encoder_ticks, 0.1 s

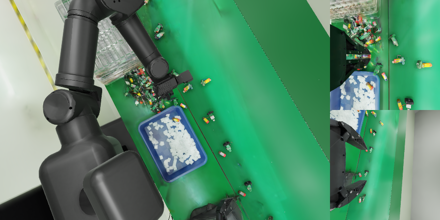R joints 25 -12 -32 -156 -2 72 43, 371 -332 234, 78 22 -59, 27 -96 0, 108. L joints 78 120 38 -126 146 9 53, 264 238 58, -1 0 -100, 10 -99 -1, 15. Camera 207 89 1047, 3 7 -100, 93 -38 0
2333,1911,1687,277,2021,2870,2538,108,2934,3413,2477,612,3712,2154,2646,15

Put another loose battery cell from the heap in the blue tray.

2333,1911,1687,277,2021,2870,2538,108,2965,3449,2508,526,3748,2018,2697,0
